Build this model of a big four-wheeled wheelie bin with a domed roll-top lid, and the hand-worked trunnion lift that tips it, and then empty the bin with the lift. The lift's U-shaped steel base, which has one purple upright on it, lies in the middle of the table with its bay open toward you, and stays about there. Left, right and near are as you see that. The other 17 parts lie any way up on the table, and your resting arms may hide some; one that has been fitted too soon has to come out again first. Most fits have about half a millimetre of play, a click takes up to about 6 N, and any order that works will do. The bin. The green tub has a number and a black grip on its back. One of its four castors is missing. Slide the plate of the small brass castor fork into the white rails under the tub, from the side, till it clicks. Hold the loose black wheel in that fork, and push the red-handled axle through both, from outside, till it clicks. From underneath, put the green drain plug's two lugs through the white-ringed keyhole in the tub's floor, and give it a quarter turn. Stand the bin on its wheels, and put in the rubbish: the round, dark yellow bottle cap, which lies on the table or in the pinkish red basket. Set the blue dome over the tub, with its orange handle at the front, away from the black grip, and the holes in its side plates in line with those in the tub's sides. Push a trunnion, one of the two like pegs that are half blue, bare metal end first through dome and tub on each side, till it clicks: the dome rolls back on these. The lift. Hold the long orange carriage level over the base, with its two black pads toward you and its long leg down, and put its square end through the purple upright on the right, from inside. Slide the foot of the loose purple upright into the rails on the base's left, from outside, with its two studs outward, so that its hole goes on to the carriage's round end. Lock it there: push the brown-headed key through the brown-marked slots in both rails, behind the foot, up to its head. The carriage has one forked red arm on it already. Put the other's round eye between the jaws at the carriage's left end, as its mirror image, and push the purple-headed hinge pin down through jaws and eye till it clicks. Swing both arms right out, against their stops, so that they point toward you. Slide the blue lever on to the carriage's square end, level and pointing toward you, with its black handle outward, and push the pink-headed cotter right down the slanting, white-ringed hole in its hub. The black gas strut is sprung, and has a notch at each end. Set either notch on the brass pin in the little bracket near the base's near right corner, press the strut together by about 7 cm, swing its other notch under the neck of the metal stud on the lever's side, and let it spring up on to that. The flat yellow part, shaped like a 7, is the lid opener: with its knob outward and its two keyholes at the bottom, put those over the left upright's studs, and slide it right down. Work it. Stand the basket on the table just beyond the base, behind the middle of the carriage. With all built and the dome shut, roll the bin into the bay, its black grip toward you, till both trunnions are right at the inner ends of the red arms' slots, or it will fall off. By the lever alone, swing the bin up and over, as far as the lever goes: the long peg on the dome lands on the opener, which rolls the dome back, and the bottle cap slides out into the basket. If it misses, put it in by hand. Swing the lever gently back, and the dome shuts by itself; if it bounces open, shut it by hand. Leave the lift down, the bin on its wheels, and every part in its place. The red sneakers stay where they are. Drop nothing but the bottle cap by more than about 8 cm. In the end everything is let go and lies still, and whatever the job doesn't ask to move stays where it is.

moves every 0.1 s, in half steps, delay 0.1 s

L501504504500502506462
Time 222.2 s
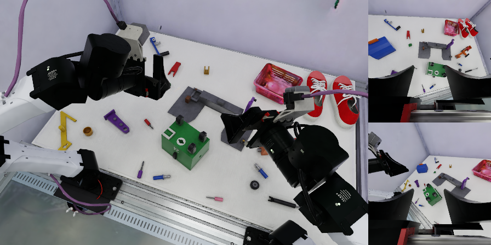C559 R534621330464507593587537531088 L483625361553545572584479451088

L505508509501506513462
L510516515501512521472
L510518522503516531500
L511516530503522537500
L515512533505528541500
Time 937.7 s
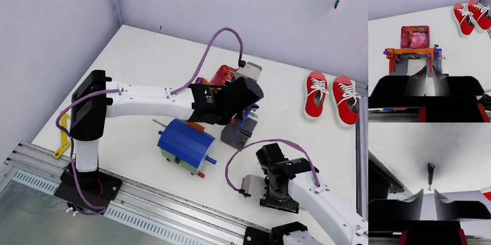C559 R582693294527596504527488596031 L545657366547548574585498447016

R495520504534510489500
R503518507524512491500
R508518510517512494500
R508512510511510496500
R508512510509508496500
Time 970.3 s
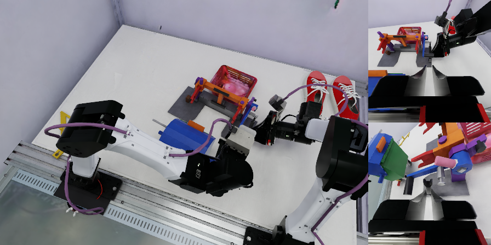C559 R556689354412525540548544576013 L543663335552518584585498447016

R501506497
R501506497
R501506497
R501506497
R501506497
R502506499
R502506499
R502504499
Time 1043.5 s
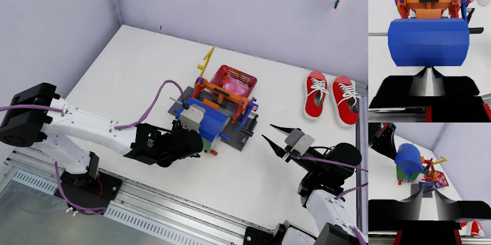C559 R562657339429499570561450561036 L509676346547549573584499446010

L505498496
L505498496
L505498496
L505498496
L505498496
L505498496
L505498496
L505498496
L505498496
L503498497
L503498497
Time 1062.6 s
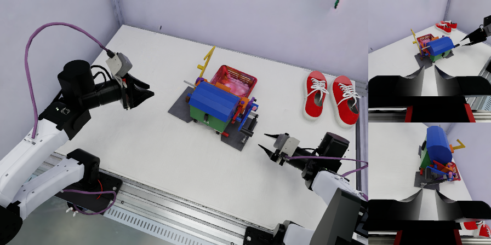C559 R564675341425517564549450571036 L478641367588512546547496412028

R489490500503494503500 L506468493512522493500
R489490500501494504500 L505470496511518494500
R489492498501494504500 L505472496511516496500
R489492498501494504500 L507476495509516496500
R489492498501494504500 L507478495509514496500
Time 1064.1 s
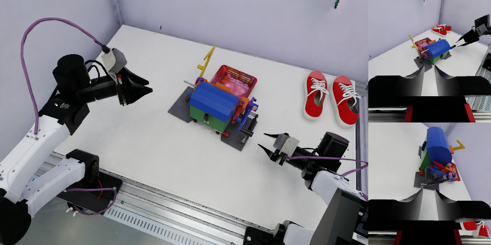C559 R563675341425517563548449571036 L478638367591508540540498409028

R491492499501494504500 L505488496504508499500
R493492498501494504500 L505488496504506499500
R493494498501494504500 L505488496504506499500
R493494498 L505488496504506499500
R496496500 L505490496504506499500
R496496500 L506490498504506499500
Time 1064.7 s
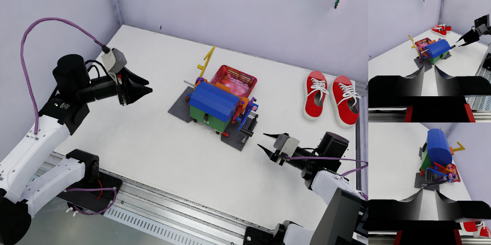C559 R563675341424516563548449572036 L478638367591508540540498408028

R496496500 L505490496504506499500
R496496501 L505490496504506499500
R496496501 L505490496504506499500
R496496501 L505490496504506499500
R496494501 L505490496504506499500
R496494501 L505490496504506499500
R496494501 L504494499
R497496499
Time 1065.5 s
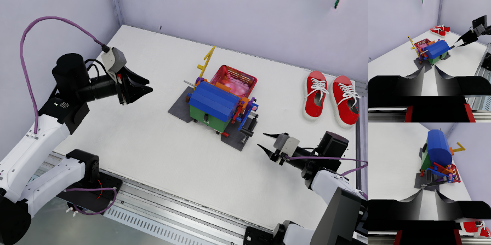C559 R563674341423516562547449572036 L478636367592507538538499408028

R497496499
hold
hold
R494496502
R493496503
R488496507
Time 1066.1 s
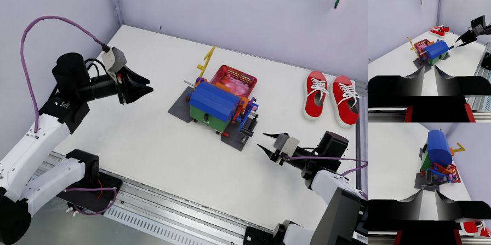C559 R562674341423516562547449572036 L479636366593507537537499407028

R485498512
R482500515499500503500
R482504515
R485510516494504502500
R485514516494506500500
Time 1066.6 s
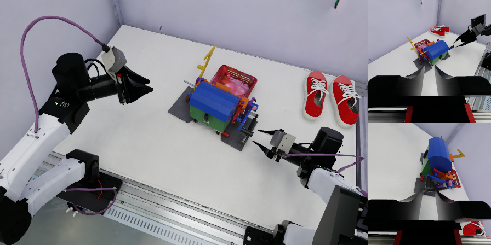C559 R557672343420513558544448573036 L479636367593507537537499407028

R487518518496508500500
R487518518496510500500
R496518512496512500500
R499516513497512499500
R501514513497512499500
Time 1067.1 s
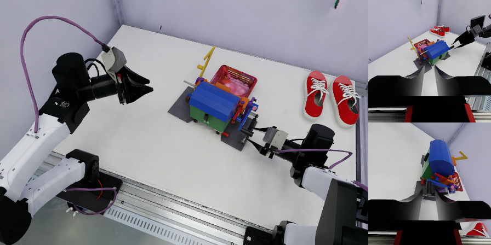C559 R554673345419513557544449574036 L479636367593507537537499407028

R500516511497510497500
R499516509495510498500
R500516511496510500500
R500516511496510500500
R500516511497510499500
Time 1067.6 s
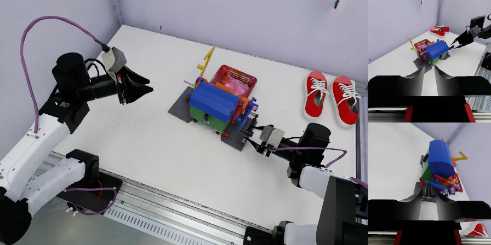C559 R552673347419514557544449574036 L479636367593507537537499407028

R503514507497510499500
R505512507497510499500
R506514504497510499500
R507514502495510498500
R507514502495510498500
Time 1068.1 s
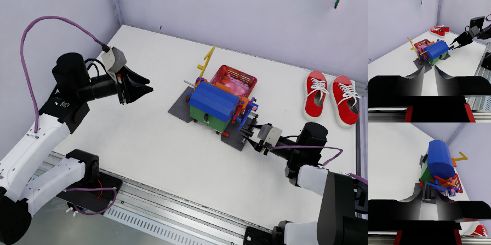C559 R551673348419513558544449573036 L479636367593507537537499407028

R509514501495510498500
R506514500496510500500
R506514500496508500500
R506514500496508500500
R506514500496508500500
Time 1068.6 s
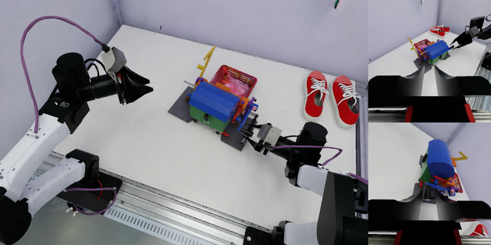C559 R551673348420513558545449573036 L479636367593507537537499407028

R506514500496508500500
R508514499496508500500
R508514499496508500500
R506514500497508499500
R506514500497508499500
R506514500496508500500
R506514498496508500500
R506516498496508500500
R507516497495508498500
R507516497495508498500
R506516500495508498500
R506514500496508500500
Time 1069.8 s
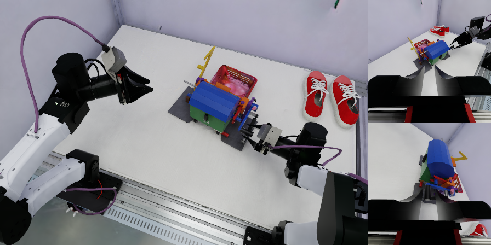C559 R551673348420513558545449573036 L479636367593507537537499407028

R508514499496508500500
R508514499496508500500
R508514499496508500500
R506514500496508500500
R506514500496508500500
R506512500497508499500
R506512500497506499500
R506510500497506499500
R506510500497506499500
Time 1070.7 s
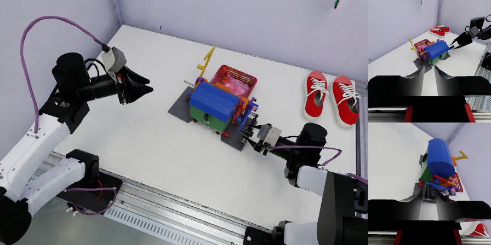C559 R551674348420514559546449573036 L479636367593507537537499407028

R506510500497506499500
R506510500497506499500
R506510500497506499500
R506510500497506499500
R504508500497506499500
R504506500
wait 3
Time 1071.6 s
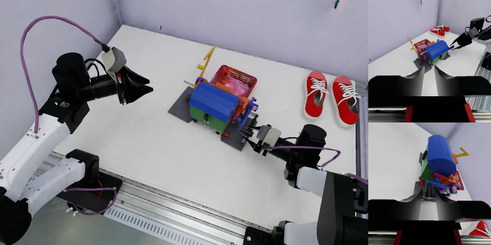C559 R552675348422515561547450573036 L479636367593507537537499407028

hold
hold
R501500502500500500489
R501500502500500500489
R501500502500500500491
hold
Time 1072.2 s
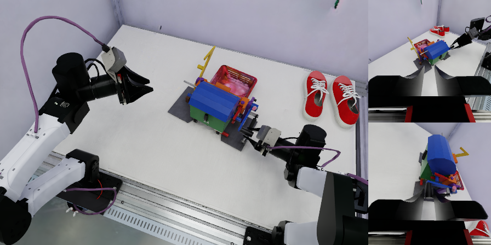C559 R552675348422515561547450573025 L479636367593507537537499407028

R501500502500500500475
R501500502500500500476
R501502502500500500483
R501502502500500500483
R501500502500500500483
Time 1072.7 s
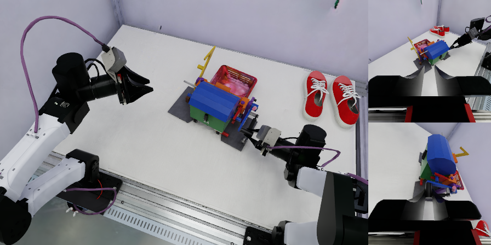C559 R552676348422515561547450573018 L479636367593507537537499407028

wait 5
R501492502
R501486502
R501476502
R501466502
R501454504
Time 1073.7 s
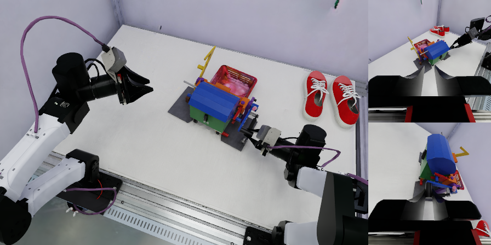C559 R552675348422515561547450573018 L479636367593507537537499407028

R503448507
R505446509
R509440512
R511430517508498499490
R512420519514498497490
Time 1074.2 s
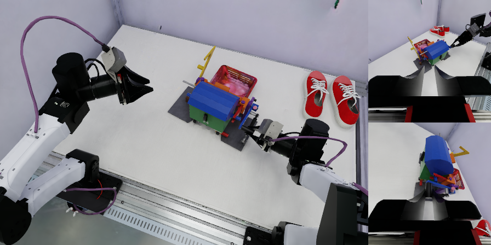C559 R552672348422518560549456576018 L479636367593507537537499407028

R516412524519498495490
R520404531523498493490
R524398536525498493490
R529394542529498493490
R532390550534498489490
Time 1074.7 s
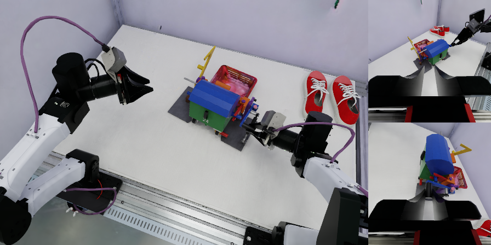C559 R553668349422521558550465580018 L479636367593507537537499407028

R536392555538498488490
R540394560540498487490
R543400563541500484490
R545406567541500484490
R546408570542502482490
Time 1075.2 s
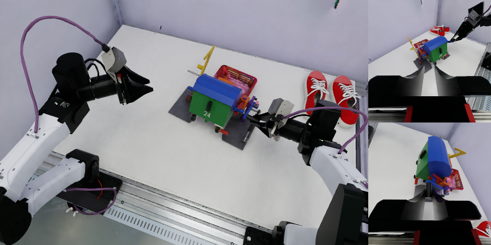C559 R555662353420520557549468581018 L479636367593507537537499407028

R549410573542504480490
R552414574542504480490
R553420576541504478490
R553428578539506479490
R552440574537506479490
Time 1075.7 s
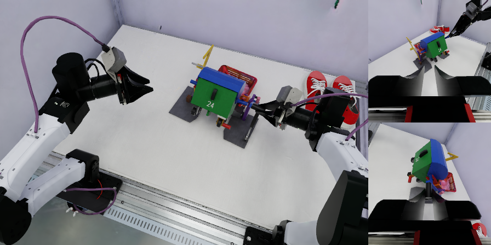C559 R559655359419517556548465580018 L479636367593507537537499407028

R550454569531508480490
R543464556527508481490
R539472552525508482490
R537480546521508483490
R536482544518508485490
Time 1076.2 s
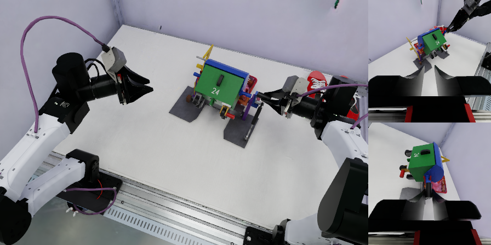C559 R563651366419515557547458578018 L479636367593507537537499407028

R537486546518508487490
R535488542517508487490
R533492537515508488490
R532494533511508489490
R529496532509508490490
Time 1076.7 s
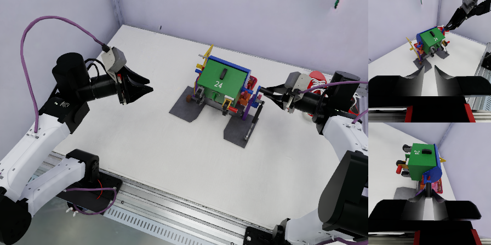C559 R565649369419514557546454576018 L479636367593507537537499407028

R528498528509508490490
R526498524507508491490
R523498521507508491490
R522498519507508491490
R522498519507508491490
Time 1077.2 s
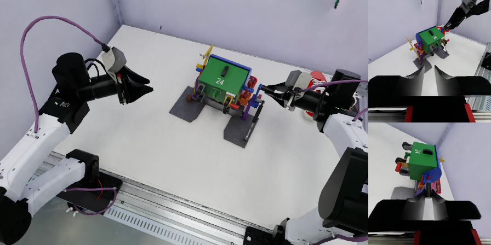C559 R566649371419514558546453575018 L479636367593507537537499407028

R522500519505508492490
R522500519505508492490
R522500519505508492490
R525498520505508492490
R526498524505508492490
R528500528505508492490
R528500528503508492490
R528502530504508494490
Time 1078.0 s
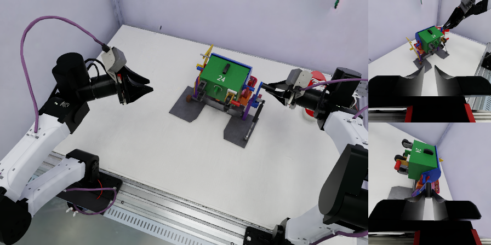C559 R567649373420514558545451574018 L479636367593507537537499407028

R530502534502508495490
R532504533502508495490
R531506535500508496490
R530508534500508496490
R529508532500508496490
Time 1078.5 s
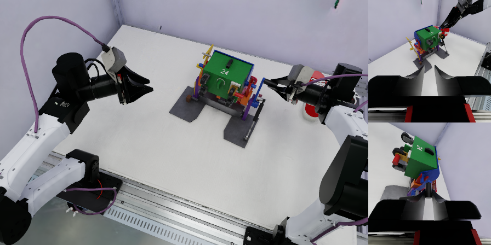C559 R570649378420514559545450574018 L479636367593507537537499407028

R529510532500508496490
R529512532500508496490
R529514532500506496490
R528516530500506496490
R525516527499506496490
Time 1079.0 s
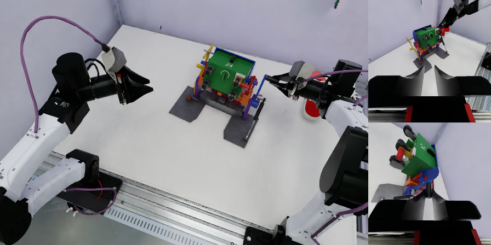C559 R573651383421514559546449573018 L479636367593507537537499407028

R521514522499506496490
R516510515499506498490
R515510511
R512508510
R512508510
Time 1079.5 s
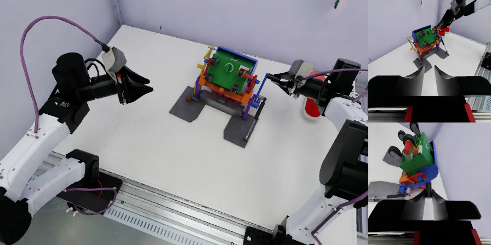C559 R576653387423515561546447571018 L479636367593507537537499407028

R512508510
R512508508
R511506507
R508506505
R508504505
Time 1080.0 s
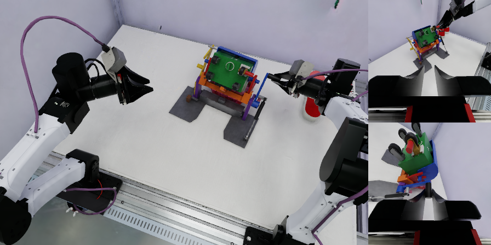C559 R576654388422514561546447571018 L479636367593507537537499407028

R508504505
R508504503
R508504503
R508504503
R508504503
R508504503
R508504503
R508504503
R508502503
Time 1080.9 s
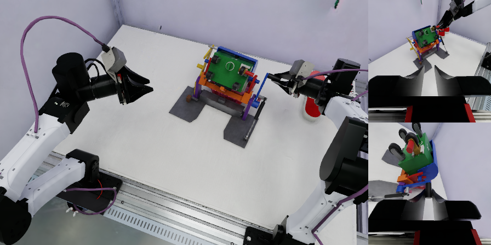C559 R576654388422514560546448572018 L479636367593507537537499407028

R508502503
R505502502
R505502502
R505502502
R507502502
R505502502
R505502502
R505502502
R505502502
R505502502
R505502502
R505502502
R505502502
R505502502
R505502502
R505502502
R505502502
R505502502
R506502504
R506504504
R506504504
R506504504
R506504504
R506504504
R506504504
R506504504
R505504502
R505504502
R505502502
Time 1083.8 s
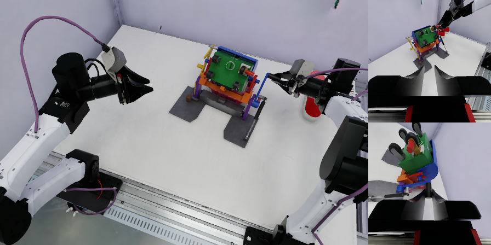C559 R577655389422514561547448572018 L479636367593507537537499407028

R505502502
R504502500
R504502500
R503502501
R503502501
R503502501
R503502501
R504502500
R504502500
R503502501
R503502501
R503502501
R504502500
R503502501
hold
R503502501
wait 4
R499500498
R497496497
R491492493
R485488489
R478482483
R474478476
R469472469
R466470466
R461468459501494502490
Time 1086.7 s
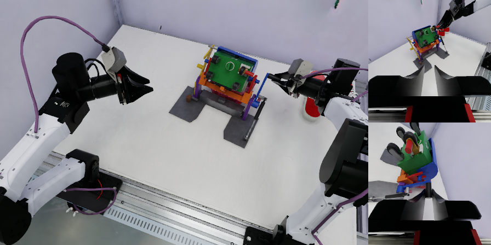C559 R576654388425517564549448570018 L479636367593507537537499407028

R456466451500490504490
R453464443500488506490
R449464438499486509490
R448468436499486509490
R449474438497484510490
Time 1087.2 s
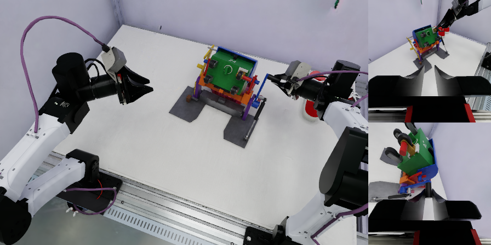C559 R574651384427517566549445568018 L479636367593507537537499407028

R449480438497484510490
R449484438495484510490
R448486436495484510490
R447490434493484511490
R448494436493486511490
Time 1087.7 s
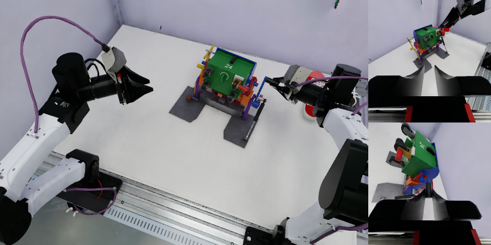C559 R571649378427517566548445568018 L479636367593507537537499407028

R448498436493486511490
R451504437495486510490
R452508441495486510490
R453510445495486510490
R455514444493486509490
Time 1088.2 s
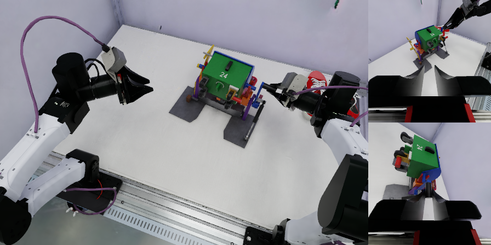C559 R567649372426516566548444568018 L479636367593507537537499407028

R455518444491486510490
R455520444491486510490
R456524446491486510490
R457528448491486510490
R460530451493488509490
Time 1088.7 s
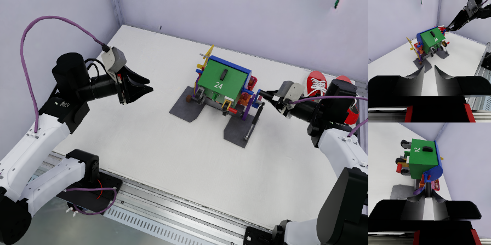C559 R564651365426516565548445568018 L479636367593507537537499407028

R461532453493488509490
R466534455495490508490
R468534461495490508490
R472532466498492505490
R476530471501494502490
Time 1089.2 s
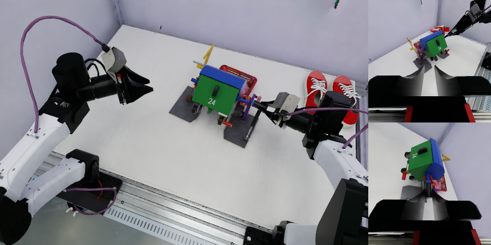C559 R559657358423516561548452573018 L479636367593507537537499407028

R481520479506494500490
R487502488516496496490
R492476501523496493490
R494464507529496491490
R495456508531494492490
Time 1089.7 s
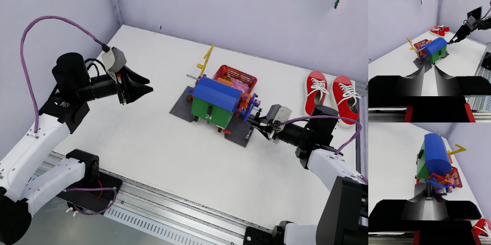C559 R556667353422521560550462578018 L479636367593507537537499407028

R494454507533494492490
R493456505531492492490
R493458505531492492490
R493458503530492495490
R493460503530492495490
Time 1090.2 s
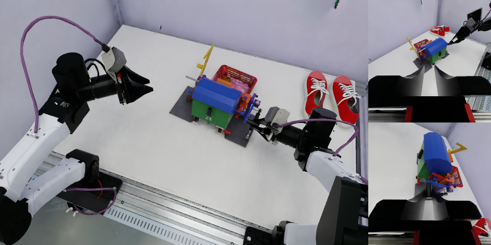C559 R556669352423521560550461577018 L479636367593507537537499407028

R493456503530492495490
R493452505528492496490
R493450505528492496490
R493448505526490496490
R493448505526490496490
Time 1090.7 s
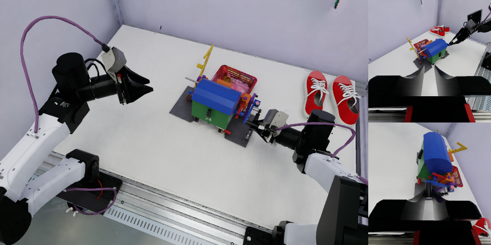C559 R556670352423521561550459577018 L479636367593507537537499407028

R493448505526490496490
R493448505526490496490
R493448505526490496490
R493450505526490496490
R493452505526490496490
R493458505526490496490
R493462505526490496490
R493466503526490496490
R493472503525490497490
R493474503525490497490
R493476505525490497490
R493476505525490497490
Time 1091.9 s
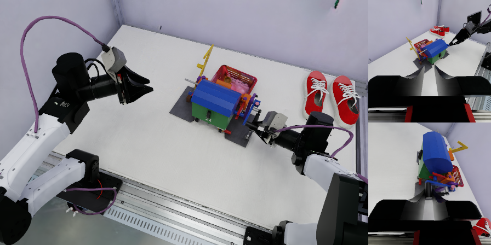C559 R556672352423520561550459576018 L479636367593507537537499407028

R493476505525490497490
R493478505525490497490
R493480505523490498490
R493484505523490498490
R493486503520490497490
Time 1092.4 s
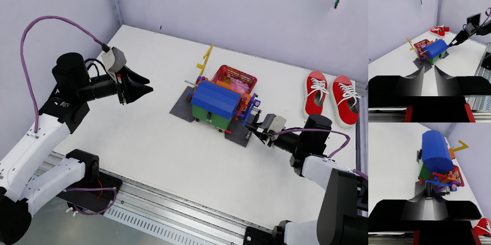C559 R556674352423519561550458576018 L479636367593507537537499407028

R494488500520490497490
R494488500520490497490
R494490500520490497490
R493492498520490497490
R493492498518490497490
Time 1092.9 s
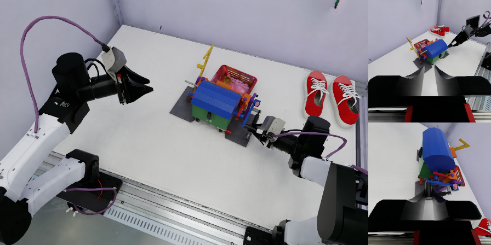C559 R556676352423518561549456575018 L479636367593507537537499407028

R493494498516492498490
R493496498514492497490
R491496499512492498490
R491496499510492498490
R493496498510494498490
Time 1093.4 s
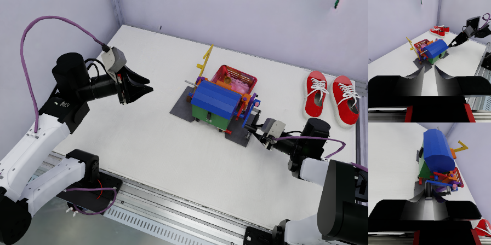C559 R556676352423516561549453574018 L479636367593507537537499407028

R493496498509494496490
R493496498507494497490
R493496498507494497490
R493496498507494497490
R493496498507494497490
R493496498507494497490
R493496498507494497490
R493496498507494497490
R493494494507494497490
R494494489507494497490
R496492484507494497490
R497492480507494497490
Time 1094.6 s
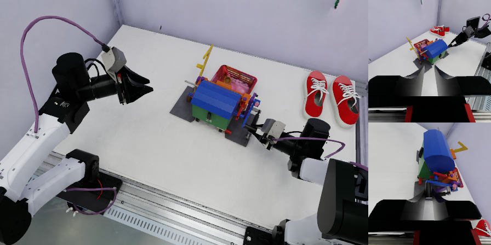C559 R556676353422516561548452574018 L479636367593507537537499407028

R496490478506494500490
R495492476504494500490
R495494476503494501490
R493498477503494501490
R493500477501494502490
